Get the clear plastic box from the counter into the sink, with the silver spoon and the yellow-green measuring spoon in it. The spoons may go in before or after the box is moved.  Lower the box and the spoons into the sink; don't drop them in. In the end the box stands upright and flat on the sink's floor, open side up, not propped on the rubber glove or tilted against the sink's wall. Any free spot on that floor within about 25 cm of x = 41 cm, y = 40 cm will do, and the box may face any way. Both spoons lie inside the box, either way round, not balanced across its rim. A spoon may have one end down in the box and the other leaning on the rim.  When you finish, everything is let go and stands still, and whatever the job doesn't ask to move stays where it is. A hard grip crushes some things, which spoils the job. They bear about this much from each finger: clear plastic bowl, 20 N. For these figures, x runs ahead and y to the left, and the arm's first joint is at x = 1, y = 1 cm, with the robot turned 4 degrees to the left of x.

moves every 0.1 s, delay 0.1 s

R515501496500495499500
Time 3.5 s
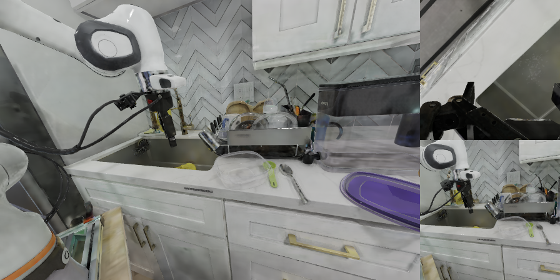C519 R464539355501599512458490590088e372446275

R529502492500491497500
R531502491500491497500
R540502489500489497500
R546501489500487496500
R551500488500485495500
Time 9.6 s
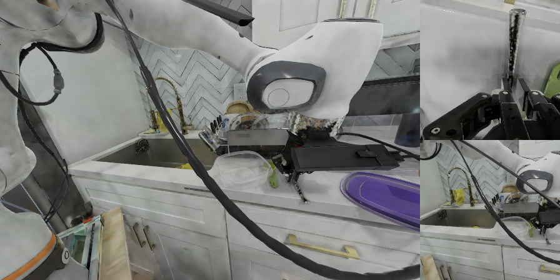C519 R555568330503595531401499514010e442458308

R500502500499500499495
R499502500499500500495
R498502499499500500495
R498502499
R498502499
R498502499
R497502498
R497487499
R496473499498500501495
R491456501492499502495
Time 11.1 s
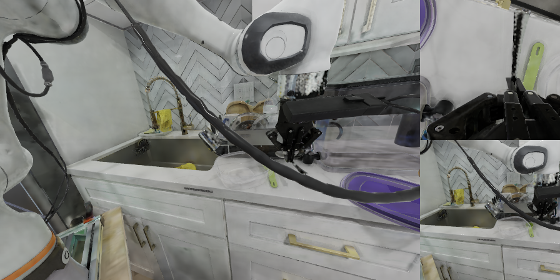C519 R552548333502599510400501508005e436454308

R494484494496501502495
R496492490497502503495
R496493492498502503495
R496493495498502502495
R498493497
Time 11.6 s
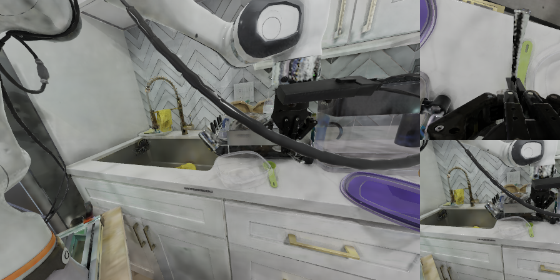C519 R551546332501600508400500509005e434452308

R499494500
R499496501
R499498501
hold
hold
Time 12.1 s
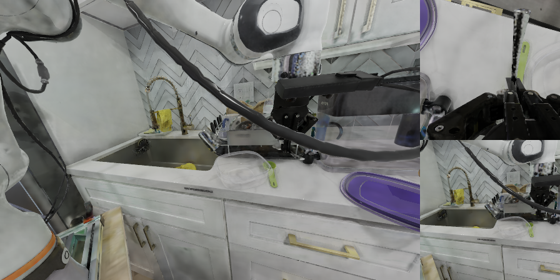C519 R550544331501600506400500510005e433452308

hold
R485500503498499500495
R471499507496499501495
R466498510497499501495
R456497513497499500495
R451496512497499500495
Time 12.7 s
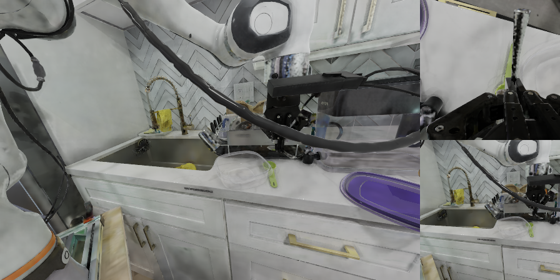C519 R544544334499600501400499509005e430450307

R446497512496498500495
R457498510
R461511509499499499495
R466524508499499499495
R471530507
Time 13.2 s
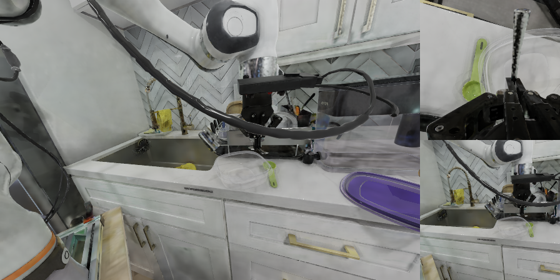C519 R531544336498600495400498508005e422446304

R480538506
R488542505
R494538504
R497533503
R499522505
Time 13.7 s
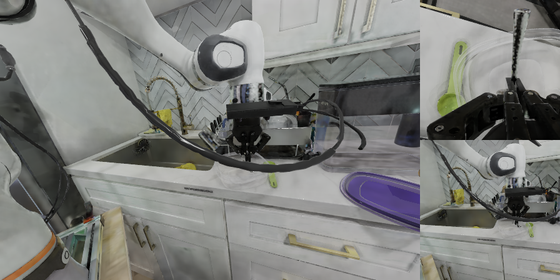C519 R525557337498600493400498508005e421446304

R500513506
R501507506502499498517
R501504507502499498517
R501504506502500498516
R500504505502500499507
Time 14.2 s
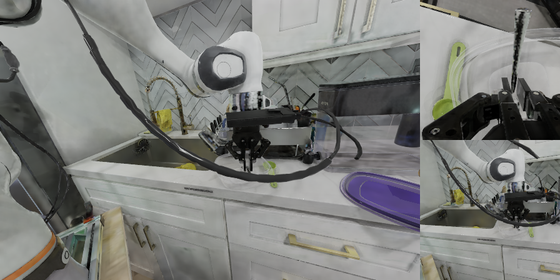C519 R525561337499600493400500507022e422447305

R499503502
hold
hold
hold
hold
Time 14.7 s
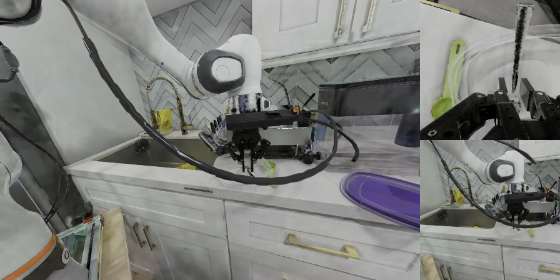C519 R525562338500600494400500507022e422447305

hold
hold
R500482500
R500465500
R508450501504504500500
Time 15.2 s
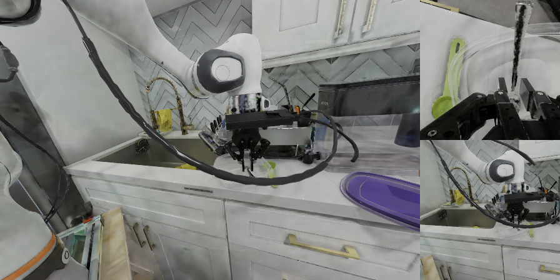C519 R526560338500600495400500508022e421446304

R516441502507508500500
R521454501508510500514
R521472501506509501514
R518488500504507502511
R515497501502506502500
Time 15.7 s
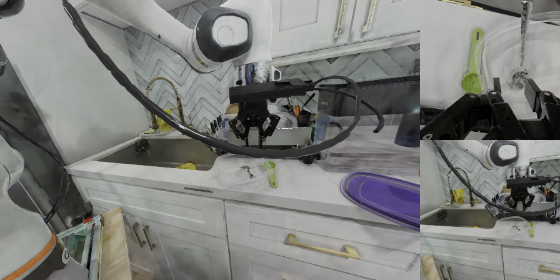C519 R531544339503600505401502516035e419445301

R514500502501505502500
R514501501501504502500
R515500501501504502500
R515499500501504501500
R515499500501504501500
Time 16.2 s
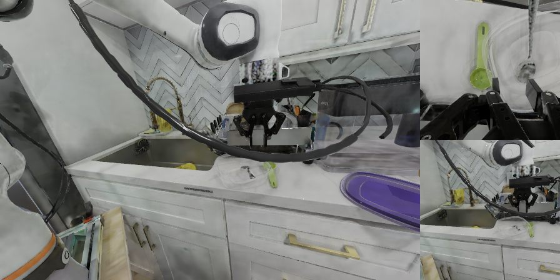C519 R535543340503599510402501522036e421446302

R512500500
R510500499
R508501499
R507501499
R506501499
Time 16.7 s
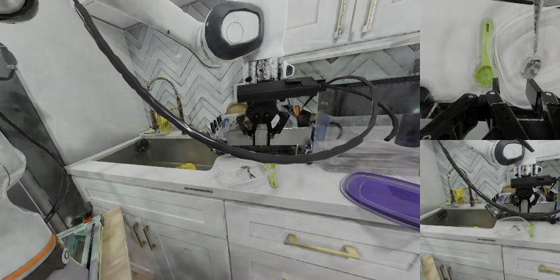C519 R537543341503599512403501524036e422446303

R506501498
R504501499
R502501499
hold
hold
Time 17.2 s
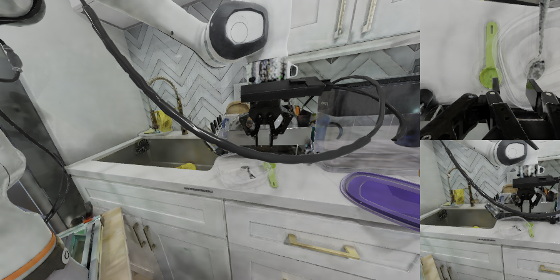C519 R539543340503599510403500525036e424447304

R498499502
R498499501
hold
hold
hold
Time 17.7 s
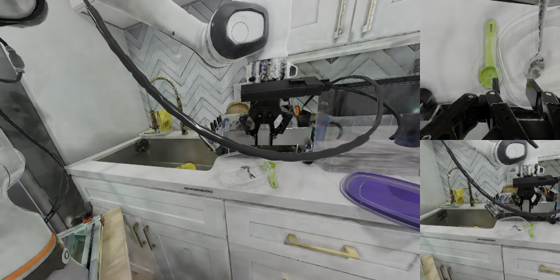C519 R539543340502599510403500525036e425448304

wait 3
R509506492
R520513484
R523515483
R530522480
R535526479
R536527480
R531535484499497498500
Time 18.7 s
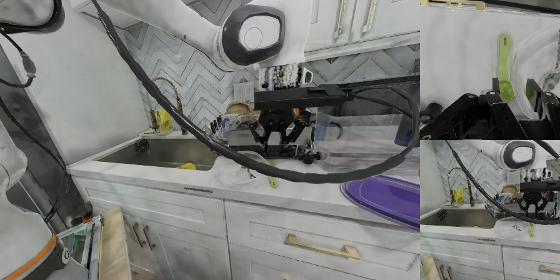C519 R544549334501599510404498526036e429450306

R525541490499497498500
R514540496500497498500
R505536501
R494523504500498498500
R485513505501498498500
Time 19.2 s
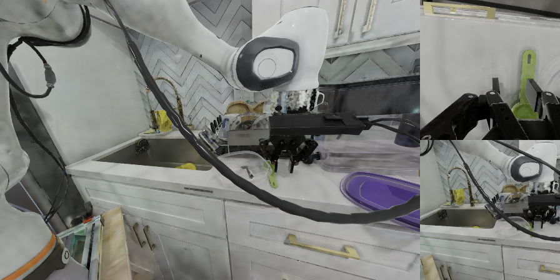C519 R549561331500600509403498526036e436454310

R486505505501498497500
R483501505501499497500
R482498504501499497500
R481498503
R483498502
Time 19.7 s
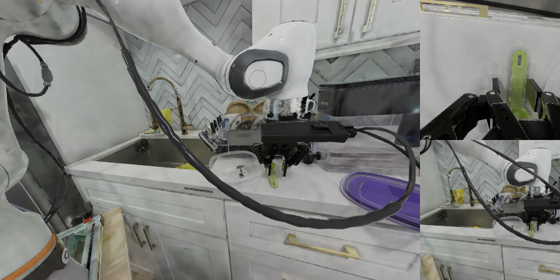C519 R545564333500600510403498525036e434453310

R485499501
R486499501
R487499500
R487499500
R487499500499499497500
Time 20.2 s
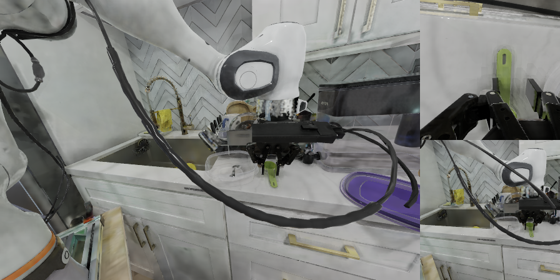C519 R541564334500599511403497525036e431451308

R490499499499499497500
R492499499499499497500
R495499498498499497500
R496500498498499497500
R497500498498499497500
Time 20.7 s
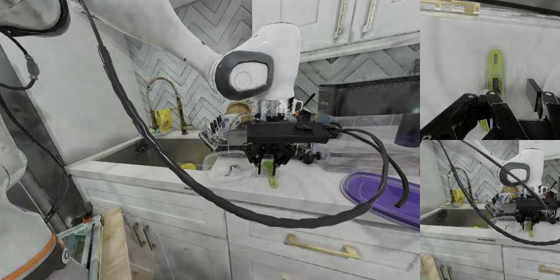C519 R538563334500599511403497525036e430450307

R497500498498499498500
R497499499
R498499499
R499499498
R500500497
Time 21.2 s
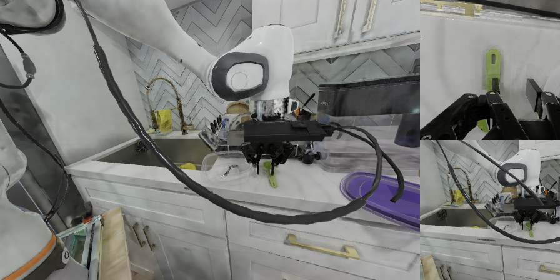C519 R538563335502600510403500524036e429450307

R501500497
R501501499
R501501500
hold
hold
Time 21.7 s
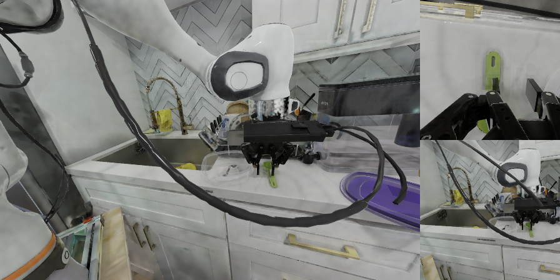C519 R537563334502600510403500524036e429450306

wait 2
R509501506499500500500
R516501511497500501500
R521505514496500501500
R523510515495500502500
R518516511495500502500
R513518506496500502500
R509514503497501502500
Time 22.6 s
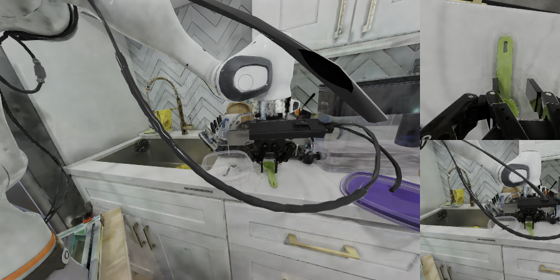C519 R542565338503600507403501524036e432452309

R507508502
R506503502499501501464
R506500502499500501464
R505500502499500501467
R504501501499500501477
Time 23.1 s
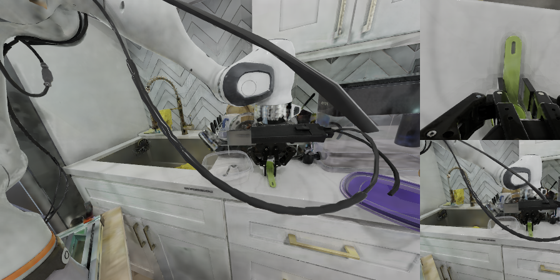C519 R543568338502600505403501524021e434454311

R502502500499500501483
R500501500500500501483
R499501499500500501483
R499501499
R499501499
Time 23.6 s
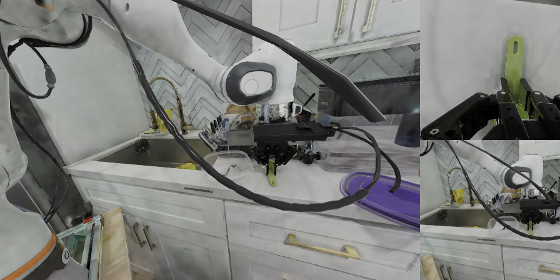C519 R544568339501600505403500524018e435455312

R499501499
R499501499
R499486499
R499471499
R492454502
R483440505
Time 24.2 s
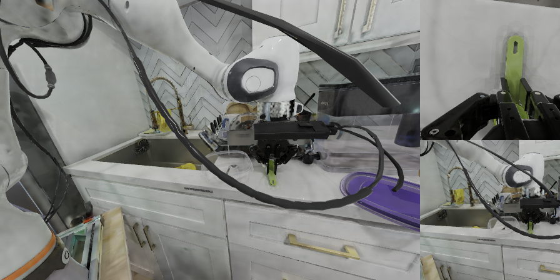C519 R544564338500600505403499524018e433453311

R467435509500498499490
R454436512501497499490
R460455510
R469474506
R480490501
